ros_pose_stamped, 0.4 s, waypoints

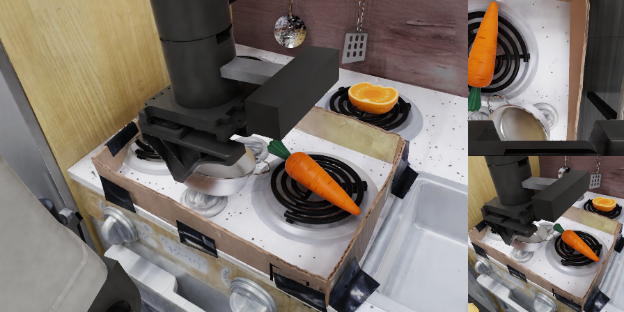R 212 70 59, -2 -10 -99, -100 2 2, 35. Camera -20 -160 340, 61 45 -65, 55 -83 -7
pose: {position: {x: 0.2117, y: 0.0702, z: 0.0591}, orientation: {x: 0.698, y: -0.714, z: 0.027, w: 0.042}}
gripper: {position: 0.0353}

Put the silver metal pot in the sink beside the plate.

pose: {position: {x: 0.2055, y: 0.0683, z: 0.0501}, orientation: {x: 0.699, y: -0.713, z: 0.019, w: 0.055}}
gripper: {position: 0.0365}
